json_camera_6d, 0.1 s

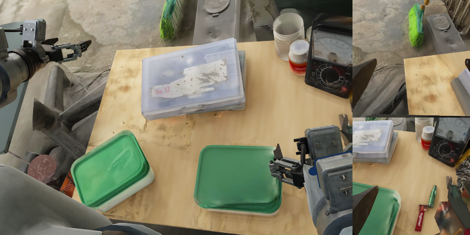R 225 36 644, 10 -41 91, 95 -23 -21, 101. L -251 -191 935, 42 -46 79, 90 13 -40, 101. Camera 830, -31 -46 -83
{"right": {"position": [0.225, 0.036, 0.644], "rotation": [-0.297, -0.883, -0.363, 0.949, -0.232, -0.213], "gripper": 0.101}, "left": {"position": [-0.251, -0.191, 0.935], "rotation": [-0.079, -0.880, -0.468, 0.905, 0.134, -0.404], "gripper": 0.101}}

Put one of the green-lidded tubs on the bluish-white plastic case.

{"right": {"position": [0.225, 0.039, 0.648], "rotation": [-0.308, -0.883, -0.355, 0.948, -0.251, -0.198], "gripper": 0.061}, "left": {"position": [-0.242, -0.179, 0.929], "rotation": [-0.064, -0.881, -0.468, 0.897, 0.155, -0.413], "gripper": 0.061}}
